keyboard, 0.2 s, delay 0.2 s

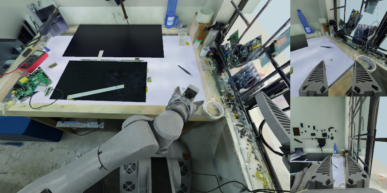R 307 238 129, -5 7 100, 100 0 5, 59. L 214 485 282, 51 55 66, 79 1 -62, 119. Camera 551, 0 87 49, 100 1 0

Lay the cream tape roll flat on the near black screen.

L> d14 f1 s9 e2
